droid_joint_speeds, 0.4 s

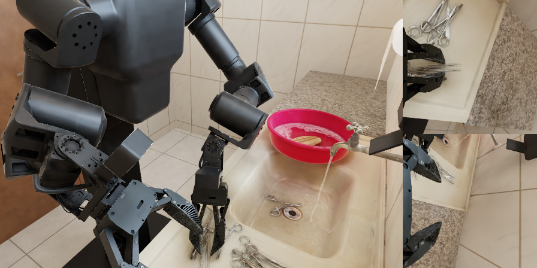R joints 19 -7 -28 -152 16 72 57, 372 -335 306, 77 22 -60, 25 -97 -2, 95. L joints -44 8 -75 -98 61 68 24, 298 -187 123, 17 -47 -87, -94 -35 0, 23. Camera 496 -549 675, -44 75 -49, 86 50 0

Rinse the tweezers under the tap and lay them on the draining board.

[0.00, 0.00, 0.00, 0.00, 0.00, 0.00, 0.00, 0.00, -0.08, 0.24, 0.31, -0.52, 0.49, 0.21, 0.30, 0.36]
